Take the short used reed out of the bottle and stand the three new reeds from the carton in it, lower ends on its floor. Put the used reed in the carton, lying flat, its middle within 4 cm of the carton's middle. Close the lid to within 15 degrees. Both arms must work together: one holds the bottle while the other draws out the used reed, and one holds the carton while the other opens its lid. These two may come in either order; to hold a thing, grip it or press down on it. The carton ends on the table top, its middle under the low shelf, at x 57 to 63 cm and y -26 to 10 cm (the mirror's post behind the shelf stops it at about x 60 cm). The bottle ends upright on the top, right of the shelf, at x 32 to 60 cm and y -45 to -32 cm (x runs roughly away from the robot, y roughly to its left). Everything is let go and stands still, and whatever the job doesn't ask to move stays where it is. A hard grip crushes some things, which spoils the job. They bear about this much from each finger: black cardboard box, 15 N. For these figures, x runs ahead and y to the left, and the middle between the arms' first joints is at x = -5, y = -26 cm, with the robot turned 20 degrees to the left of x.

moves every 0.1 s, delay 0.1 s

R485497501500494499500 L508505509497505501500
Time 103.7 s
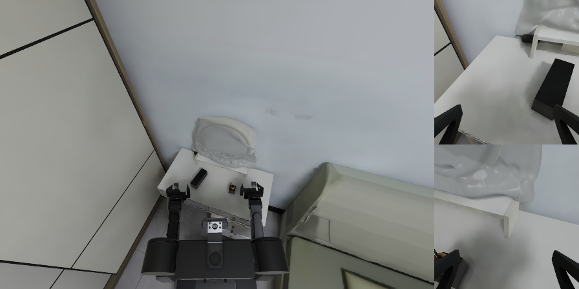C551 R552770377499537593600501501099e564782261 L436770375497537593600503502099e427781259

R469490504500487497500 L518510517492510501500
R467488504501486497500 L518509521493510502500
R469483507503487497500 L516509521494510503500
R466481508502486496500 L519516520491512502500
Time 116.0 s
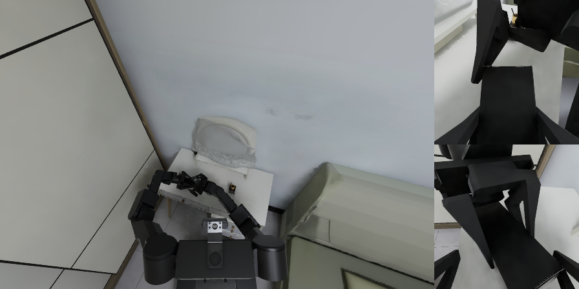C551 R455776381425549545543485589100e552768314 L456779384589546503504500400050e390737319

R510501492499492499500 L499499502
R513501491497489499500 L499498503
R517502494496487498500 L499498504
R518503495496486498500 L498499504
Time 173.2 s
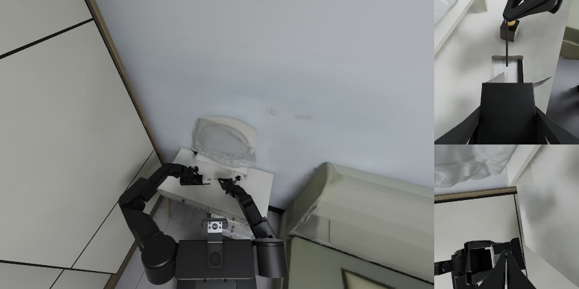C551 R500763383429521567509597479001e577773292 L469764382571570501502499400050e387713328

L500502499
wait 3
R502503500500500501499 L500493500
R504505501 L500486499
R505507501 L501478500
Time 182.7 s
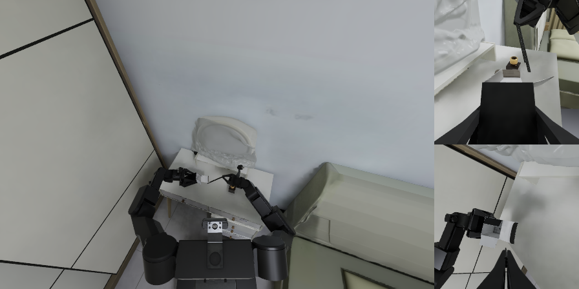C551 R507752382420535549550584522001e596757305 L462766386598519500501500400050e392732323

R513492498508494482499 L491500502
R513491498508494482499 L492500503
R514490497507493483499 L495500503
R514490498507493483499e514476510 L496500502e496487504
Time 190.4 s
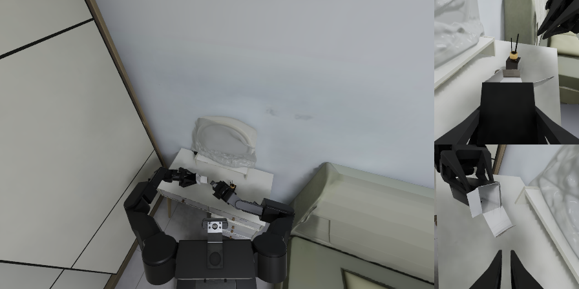C551 R488758371442544568561468573009e592744324 L460767386597522501501500400050e390722327

R470512498506497499491
R468515497503497500500
R475515499e477515500
R484516503
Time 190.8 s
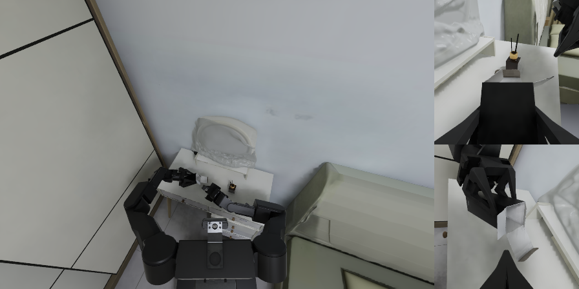C551 R476761369437538568557463573000e582749326 L460767386597522501501500400050e390722327

R488514504
R490508505
R491506503
R493506502
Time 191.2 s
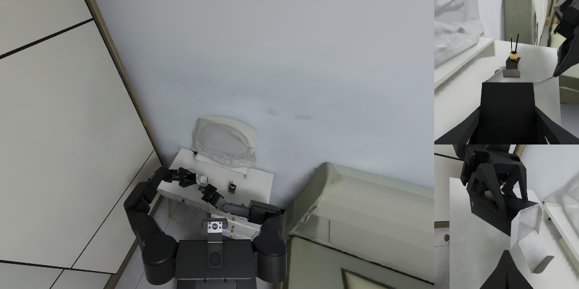C551 R471765370438539568557463573000e576752326 L460767386597522501501500400050e390722327

R494506502
R494508501
R493507500
R493507499
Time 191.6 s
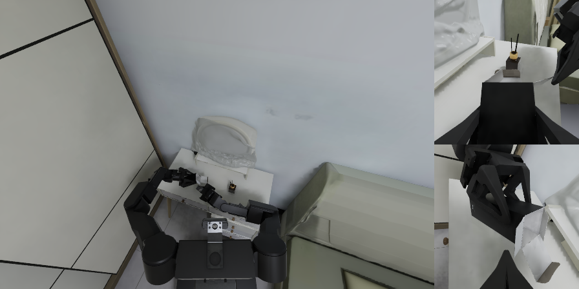C551 R468766371438538568557463573000e574752327 L460767386597522501501500400050e390722327

R496505499
R499504499
R500503499
R500503499
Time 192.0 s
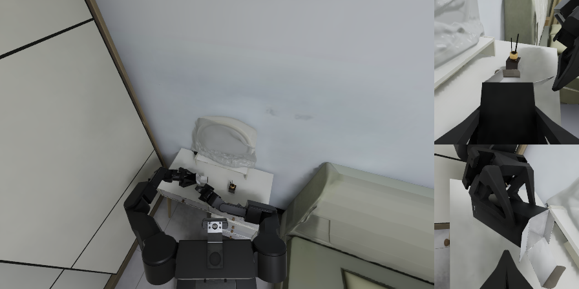C551 R467767371438538568557463573000e572753327 L460767386597522501501500400050e390722327

R500503499
R500503499
R500502498
hold
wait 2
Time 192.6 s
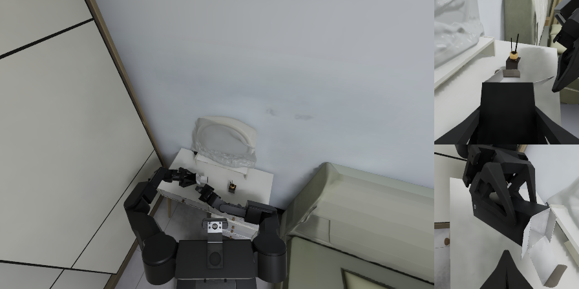C551 R467767371438539568557463573000e572753327 L460767386597522501501500400050e390722327

R492500509
R484501518
R492496520
R506490517
R518483517
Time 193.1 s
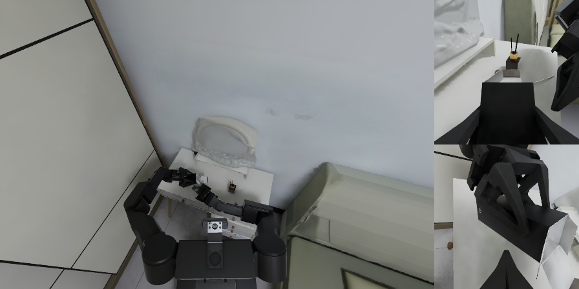C551 R462770373437540566556464575000e568753328 L460767386597522501501500400050e390722327

R525482518
R522481520
R515480521503501501500
R505484522503501501500
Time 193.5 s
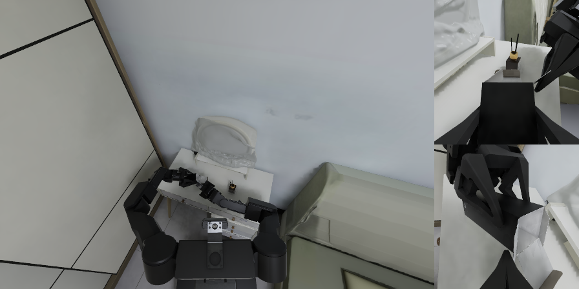C551 R468768377438541567556464574000e573751329 L460767386597522501501500400050e390722327

R502492525
R498498523
R494498520
R495496516 L502499498
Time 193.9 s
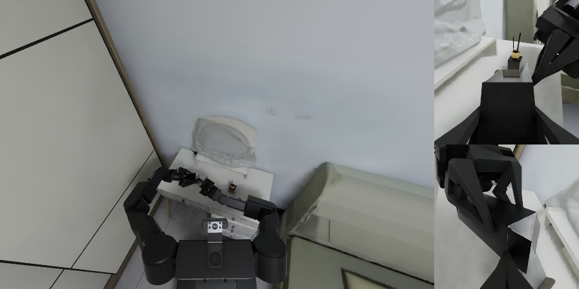C551 R466768381437540566555463575000e572749331 L459768387597523503503500400050e389722327

R499496515 L506499497
R516488515 L510498496500503498500
R529480516 L511497496500503498500
R527479529 L511498496500503499500
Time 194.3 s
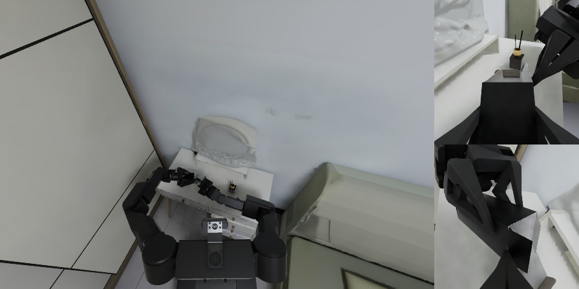C551 R465768381436540566555464576000e570749331 L457768388597523504504500400050e388722326

R519482542503503500500e508486508 L510499497
R498492528e490496507 L507500499
R485501511 L504500500
R482504498
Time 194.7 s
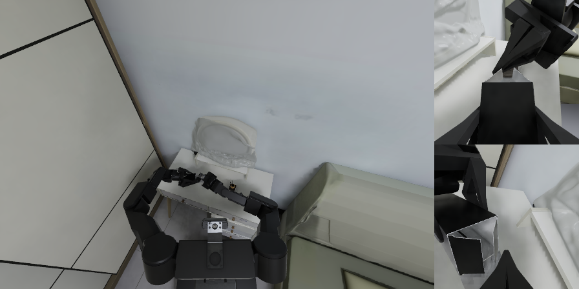C551 R470765391438539568557463573000e573746333 L460767387597522501501500400050e389722327

R487504495
R496504495
R498504493
R498502489
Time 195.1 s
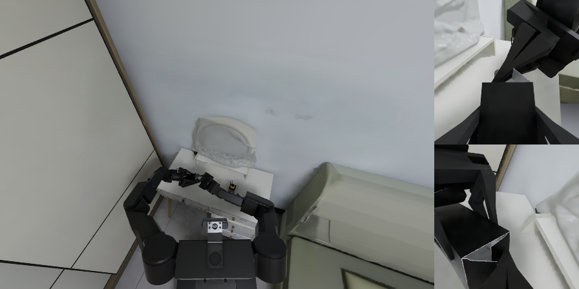C551 R466765391439538569558462572000e569748333 L460767386597523501501500400050e389722327

R498502485
R509498477
R520496469499497501500 L500499502
R517497473500497501500
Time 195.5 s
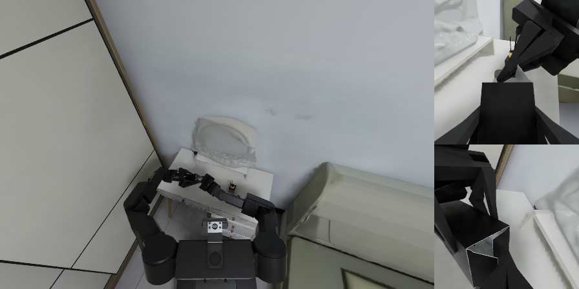C551 R467765389440538571560462571000e570749332 L460768386597523500500499400050e389722327

R514508477
R512514480
R514519478
R512514487
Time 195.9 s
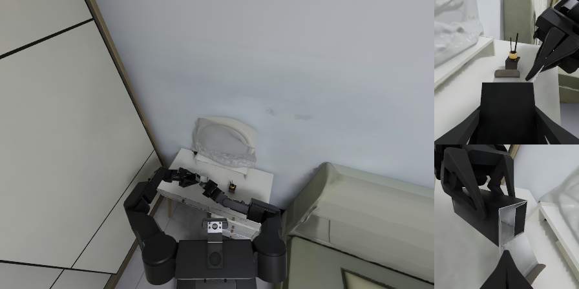C551 R472768379438537569558462572000e576752326 L460767386597522501501500400050e390722327

R506508497
R503507503
R505513503e502506493
R506516503e501506492
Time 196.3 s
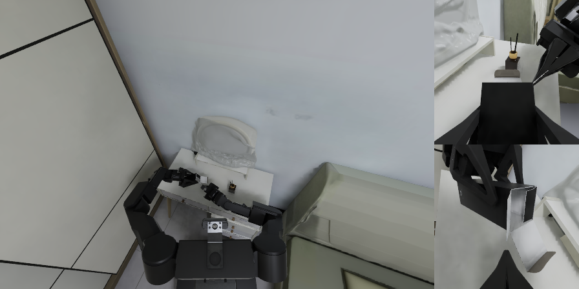C551 R474773376437537568557462573000e579754323 L460767386597522501501500400050e390722327

R506514503
R506506507
R505505507
R505506506
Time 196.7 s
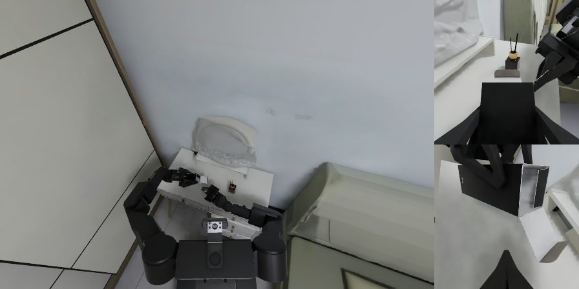C551 R475778375437538568557463573000e579756321 L460767386597522501501500400050e390722327

R504507505
R503504504
R503502504
R502500503
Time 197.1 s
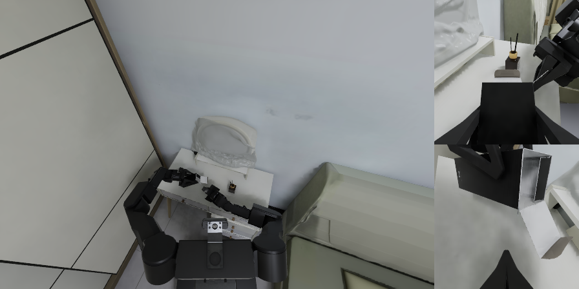C551 R475781376438538568557462573000e579756321 L460767386597522501501500400050e390722327

R502499503
R502499503
R502499503
R502499503
R501499502
hold
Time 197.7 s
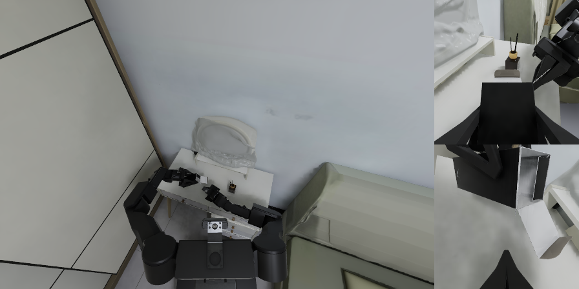C551 R476781377438538568557462573000e578756321 L460767386597522501501500400050e390722327

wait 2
R486489495
R471478489
R460464490501497502500
R461455494501496503500
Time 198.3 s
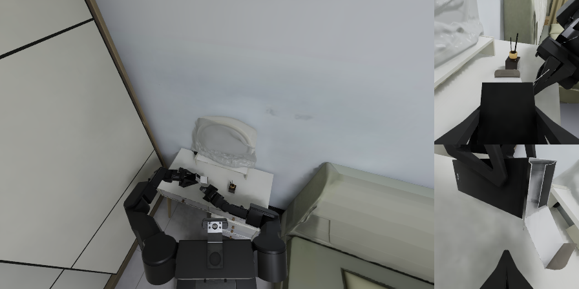C551 R473780376441541570558462572000e575757321 L460767386597522501501500400050e390722327

R484461505503498502500
R499470507503498502500
R510482506
R515484508
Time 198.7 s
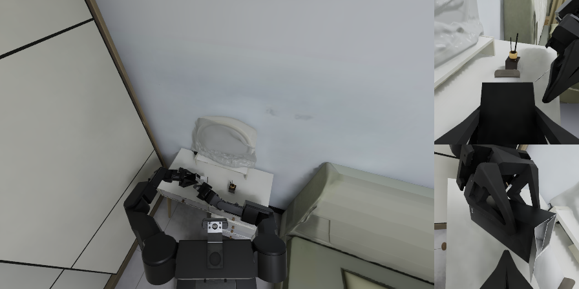C551 R464769375438540567557464574000e569755326 L460767386597522501501500400050e390722327

R514484512
R510485513
R505488514e503494504
R503492515e500496504
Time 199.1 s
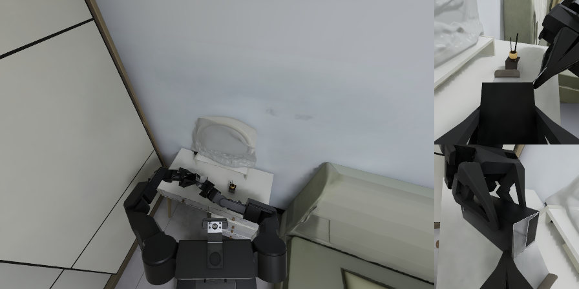C551 R467766378437540567556464574000e572753327 L460767386597522501501500400050e390722327

R499497515
R495500513
R491498511
R491497509
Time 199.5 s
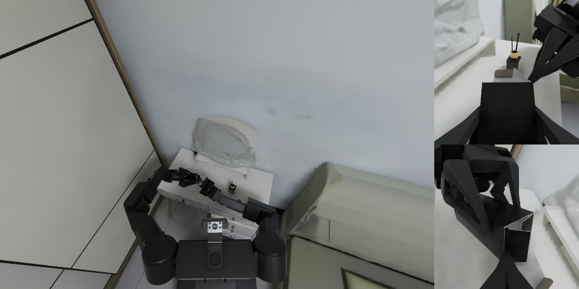C551 R467767381438540568557464574000e571753327 L460768387597523501501500400050e390722327

R493496511 L502499498
R495495514 L505497497
R497494515 L506497496
R498493514 L508496495500503498500
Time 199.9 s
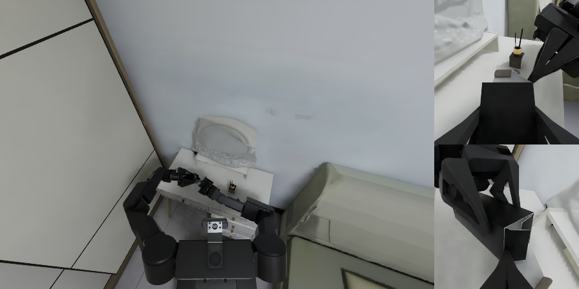C551 R465769382437540567556464575000e569753328 L458769388597525504504500400050e389722327

R511489504 L509496494499503498500
R523485494 L511496493499504498500
R525484492 L510496493500503498500
R522499485 L508499498
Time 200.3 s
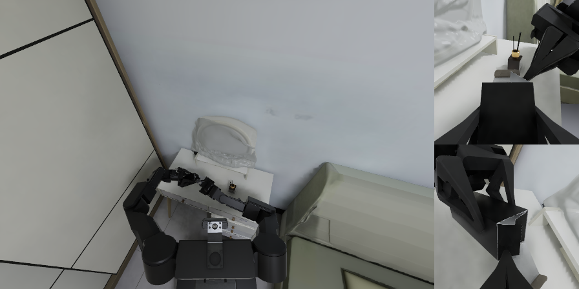C551 R469766382438540568557463574000e572753327 L458768387597523502502500400050e389722327

R513512478 L504500498
R511520474 L502500500
R509515482
R504511492
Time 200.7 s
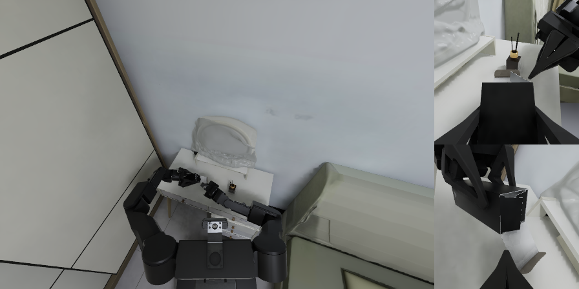C551 R475770377439539568558463573000e578755323 L460767387597523501501500400050e389722327

R502510497
R504516498
R505520499
R506517500e502505493
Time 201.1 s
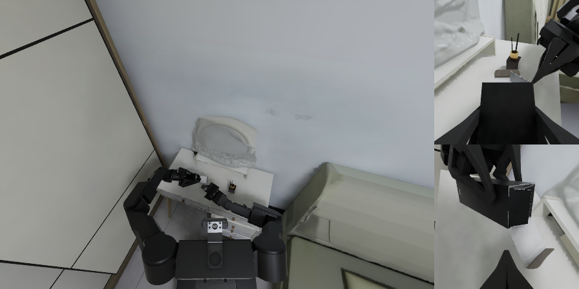C551 R474773376437537568557463573000e579756321 L460767387597523501501500400050e389722327

R505514500e502505493
R505512500
R504509502
R503508503
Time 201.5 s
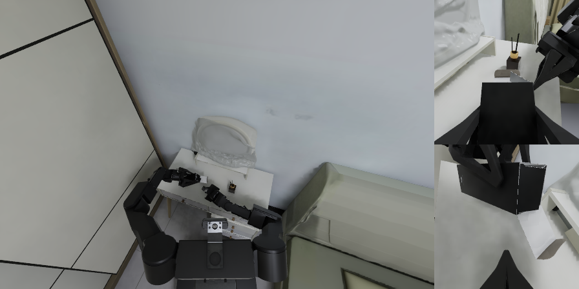C551 R475778376437538568557463574000e579758319 L460767387597523501501500400050e389722327

R503507501
R503505500
R502502500
R502502500
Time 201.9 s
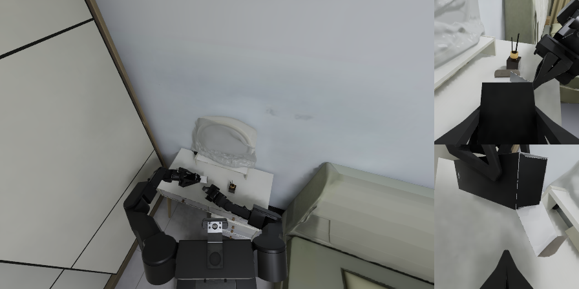C551 R476779376438539568557463573000e579758319 L460767387597523501501500400050e389722327

R502502500
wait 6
R499483499
R496466498
R488452509502499503500
R483447523504498504500
R481458527504499503500
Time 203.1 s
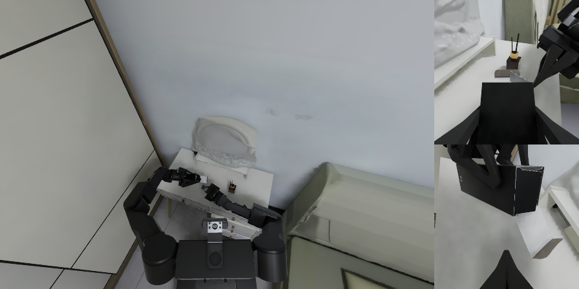C551 R475774377439542567556464574000e578756321 L460767387597523501501500400050e389722327

R480474520503500503500
R484490513
R487495509
R488493507
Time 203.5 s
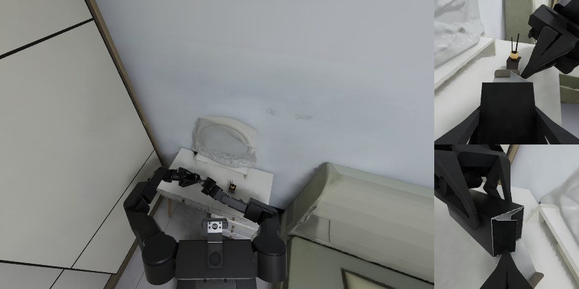C551 R470767383439540568557463573000e573754326 L460767387597523501501500400050e389722327

R488493506
R490492505
R491492505
R489492505
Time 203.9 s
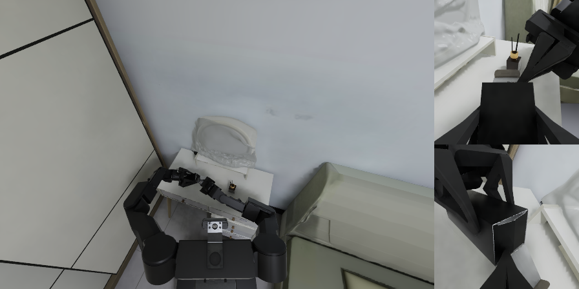C551 R468768384439540568558464573000e571754327 L460767387597523501501500400050e389722327

R488493505
R488492503
R489491502 L501499499
R490491501 L501499498
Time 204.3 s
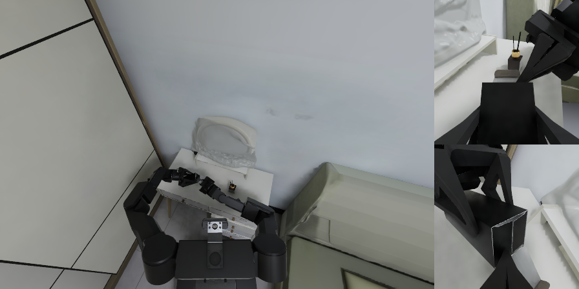C551 R467769385440540569559464572000e569754327 L460768387597523502502501400050e389722327

R490491501 L502499498
R490491501 L502498498
R490491501 L502498498
R490490501 L502498498
R491491499 L502498498
R491491498 L502499498
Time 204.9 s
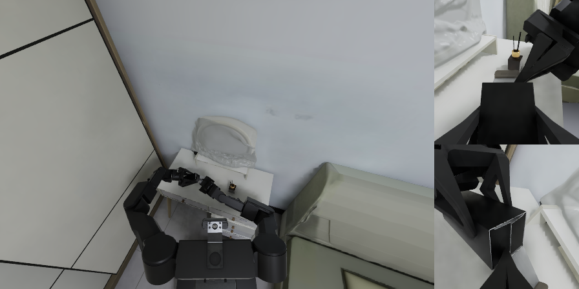C551 R467769386440540569559463572000e570754327 L459768387597523502502500400050e389722327

R491492498 L502499498
R502490495 L502499498
R513488492 L502499498
R518496482 L502499498
R520506476
R516514471 L498502501
R508512475 L498502501
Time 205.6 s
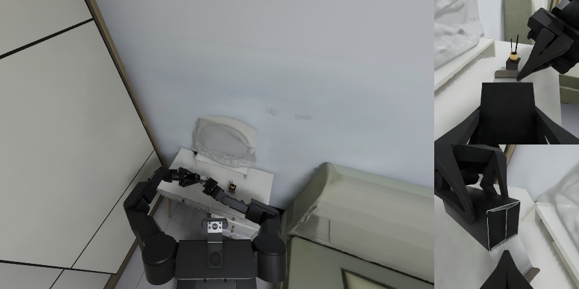C551 R472767383439538570558462571000e575754325 L461767386598522501501501400050e389722327

R504510488 L498502501
R502509498 L498502501
R505516499
R506520500
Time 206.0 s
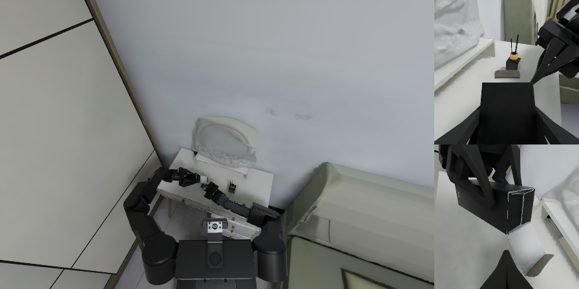C551 R474772377437536569557463573000e578756321 L461767386598522501501501400050e389722327

R506517500
R506513500
R506512499
R506514499
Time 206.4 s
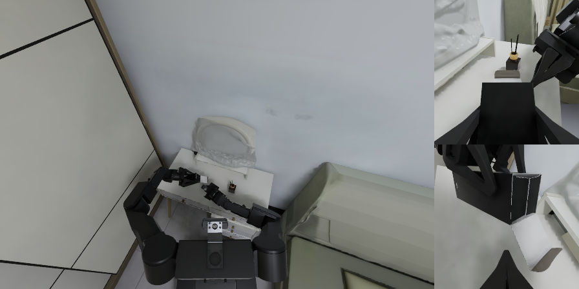C551 R474776378437537569558463573000e578757320 L461767386598522501501501400050e389722327

R506515500
R506512500
R505509499
R504506498
